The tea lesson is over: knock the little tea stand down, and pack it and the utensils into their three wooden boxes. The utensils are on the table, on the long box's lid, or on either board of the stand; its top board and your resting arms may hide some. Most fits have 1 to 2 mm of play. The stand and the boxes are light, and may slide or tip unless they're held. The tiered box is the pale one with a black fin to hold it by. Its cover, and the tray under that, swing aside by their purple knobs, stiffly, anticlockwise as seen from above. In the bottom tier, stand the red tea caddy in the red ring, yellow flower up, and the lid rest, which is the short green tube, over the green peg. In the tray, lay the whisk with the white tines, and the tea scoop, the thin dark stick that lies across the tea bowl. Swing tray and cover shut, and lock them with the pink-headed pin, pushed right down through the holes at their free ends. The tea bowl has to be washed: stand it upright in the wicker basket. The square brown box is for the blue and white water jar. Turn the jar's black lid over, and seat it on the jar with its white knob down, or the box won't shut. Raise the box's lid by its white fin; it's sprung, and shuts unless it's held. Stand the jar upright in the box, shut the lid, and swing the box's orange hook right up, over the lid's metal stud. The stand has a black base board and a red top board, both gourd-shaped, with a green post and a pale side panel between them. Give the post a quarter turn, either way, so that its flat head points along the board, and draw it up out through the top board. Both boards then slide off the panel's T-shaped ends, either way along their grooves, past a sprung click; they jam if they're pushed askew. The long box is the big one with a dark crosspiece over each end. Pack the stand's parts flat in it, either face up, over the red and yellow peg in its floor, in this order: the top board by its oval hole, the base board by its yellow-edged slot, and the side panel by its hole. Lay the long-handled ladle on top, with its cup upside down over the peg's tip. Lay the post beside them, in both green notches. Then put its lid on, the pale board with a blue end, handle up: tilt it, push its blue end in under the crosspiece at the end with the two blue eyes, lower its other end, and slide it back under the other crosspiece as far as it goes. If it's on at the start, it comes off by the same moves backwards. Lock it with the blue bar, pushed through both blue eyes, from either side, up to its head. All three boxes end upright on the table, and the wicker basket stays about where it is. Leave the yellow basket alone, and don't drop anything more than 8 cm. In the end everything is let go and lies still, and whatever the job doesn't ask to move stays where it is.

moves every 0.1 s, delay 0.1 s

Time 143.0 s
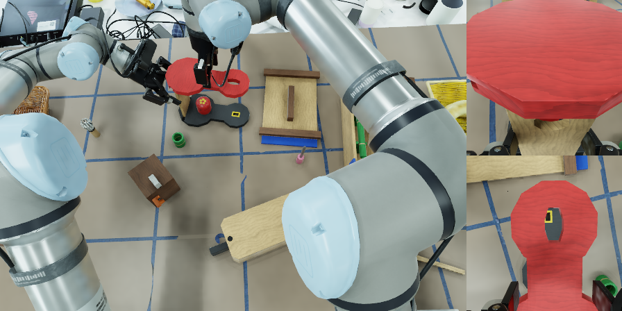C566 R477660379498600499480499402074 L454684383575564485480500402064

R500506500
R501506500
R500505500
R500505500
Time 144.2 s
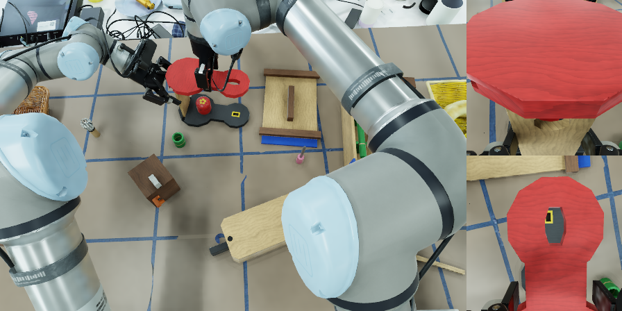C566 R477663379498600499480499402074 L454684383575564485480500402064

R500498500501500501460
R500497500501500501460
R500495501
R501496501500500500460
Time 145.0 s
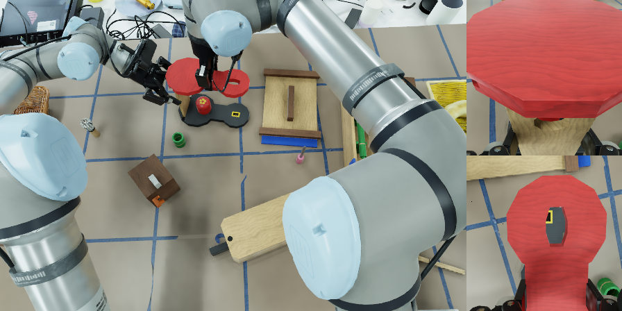C566 R477663379498600500480499402057 L454684383575564485480500402064

R501496502499499496490
R501496502499499496490
R501497501500499497490
R500498501
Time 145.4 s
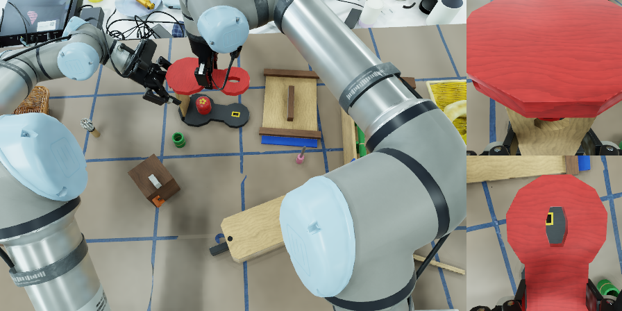C566 R477662379500600499481499402057 L454684383575564485481500402064

hold
hold
R500499497
R499499493
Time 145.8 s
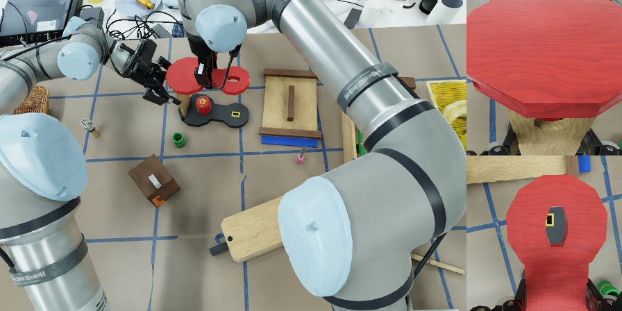C566 R477662379501600499481500402057 L454684383575564485481500402064

R498499489
R497499486
R496498483
R496498484
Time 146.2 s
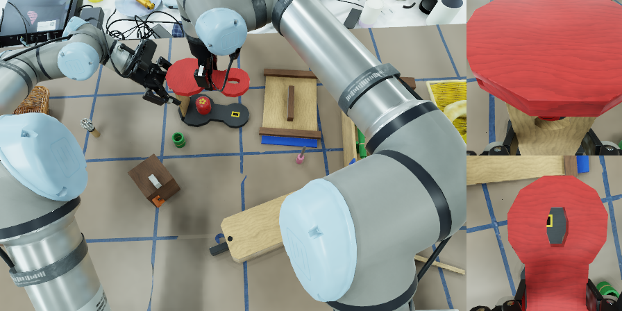C566 R477662377502600500481500402057 L454684383575564485480500402064

R496498484
R496498484
R496499482
R495499481
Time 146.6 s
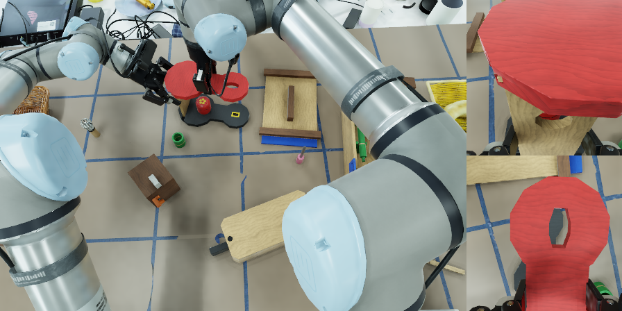C566 R476662374502600500481500402057 L454684383575564485480500402064

R494499480
R496499485
R496498485
R496498485
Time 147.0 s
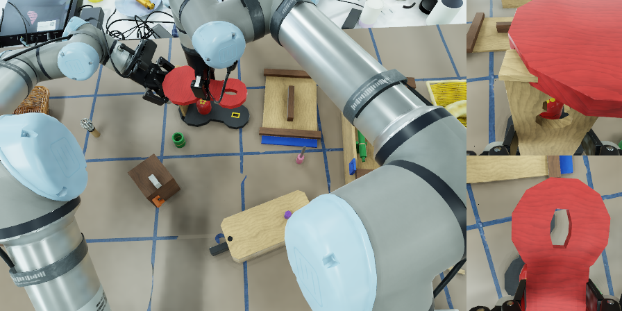C566 R475663370502600500481500402057 L454684383575564485480500402064

R496498485
R496498485
R496498485
R496498486
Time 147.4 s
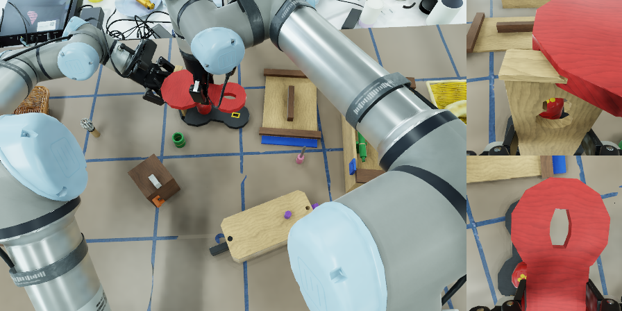C566 R475662366502600500481500402057 L454684383575564485480500402064

R497498487
R497498488
R497498489
R497499490
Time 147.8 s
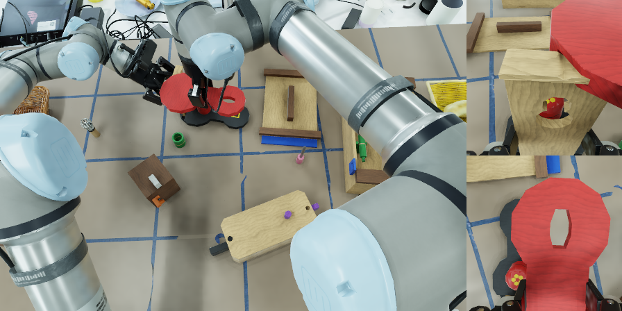C566 R474662364502600500481500402057 L454684383575564485480500402064

R497499490
R497499490
R500500500
R500500500
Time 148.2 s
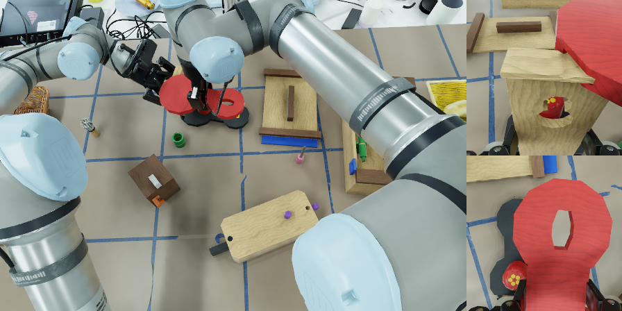C566 R474663362501600500481501402058 L454684383575564485480500402064

hold
hold
hold
hold
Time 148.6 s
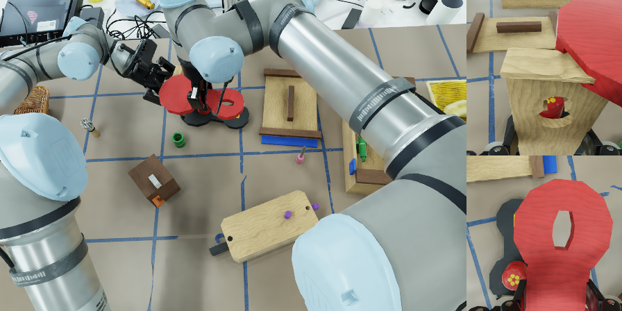C566 R474662362502600500481500402058 L454684383575564485480500402064

hold
R500500501
R500499502500500499490
R500499502
R501499502
R501499502
R501499502
hold
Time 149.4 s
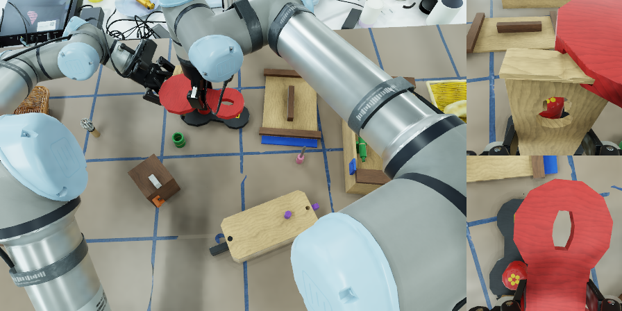C566 R474662363502600500481500402058 L454684383575564485480500402064

hold
R500499499
R499499497
R499499495
R499499494
R499499492
R498498492
R500500500
R500500500
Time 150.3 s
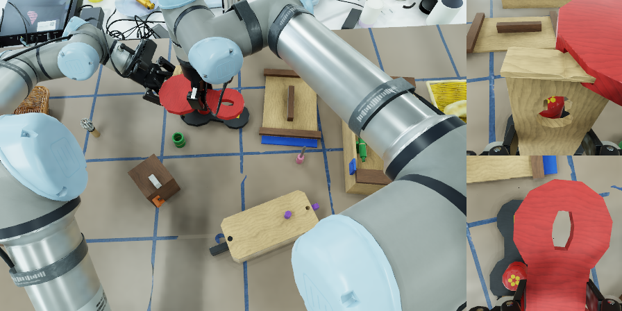C566 R474662362502600501480501402058 L454684383575564485480500402064

hold
hold
hold
hold
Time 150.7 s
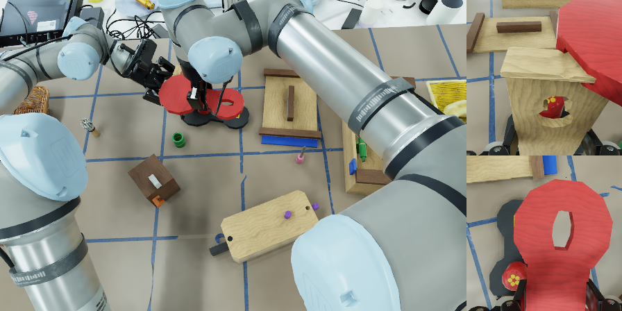C566 R474662362502600500481501402058 L454684383575564485480500402064

hold
R500501500500500501490
R500502501501500502490
R500503501501500503490
R500503501501500503490
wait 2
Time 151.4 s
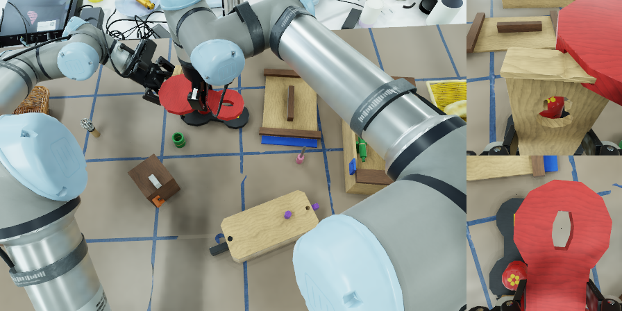C566 R474663363501600501481501402058 L454684383575564485480500402064

hold
hold
R500499498
R500498496
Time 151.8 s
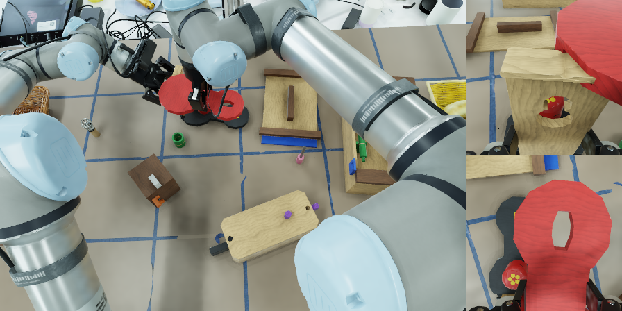C566 R474664363499600501481501402058 L454684383575564485481500402064

R499498495
R499498494
R499498493
R498498493
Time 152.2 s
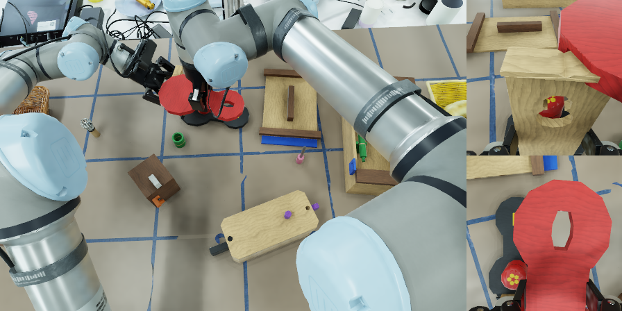C566 R474663362499600501481501402058 L454684383575564485480500402064

R498499493
R498499494499500500490
R498499494
R498499494
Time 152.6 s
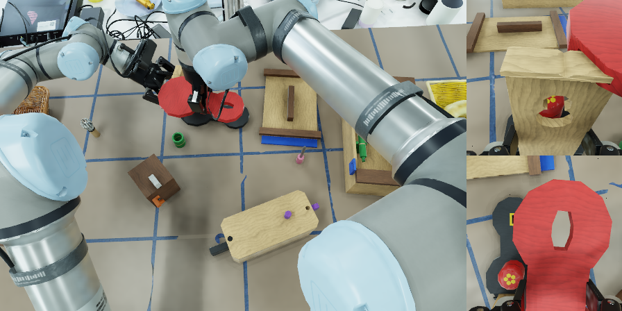C566 R474663361499600501481501402058 L454684383575564485480500402064

R498499494
R498499494
R498499495
R499499495
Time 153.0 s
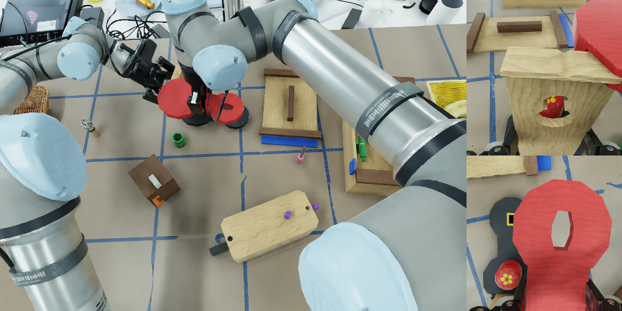C566 R473663359499600501481500402058 L454684383575564485480500402064

R499499495499500499490
R499498495
R498498494
R499498495
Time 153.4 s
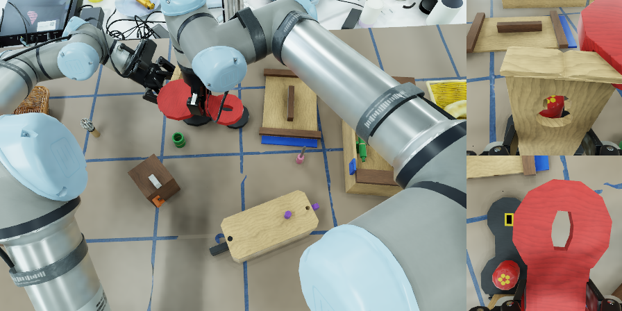C566 R473663358499600500481500402058 L454684383575564485480500402064

R499499497
R499499498
hold
hold
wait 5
